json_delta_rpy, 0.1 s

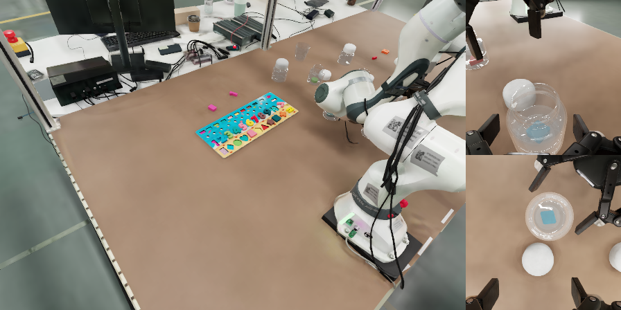R 204 33 115, 1 1 -100, 96 27 1, 87. L 208 127 60, -39 -77 -51, -89 45 0, 88. Camera -45 1146 775, 48 -46 -75, -62 -78 8

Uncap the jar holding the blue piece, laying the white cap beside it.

{"right": {"position": {"x": 0.3, "y": -4.0, "z": 17.9}, "grip": 1.00}, "left": {"position": {"x": 3.6, "y": 7.1, "z": 21.2}}}
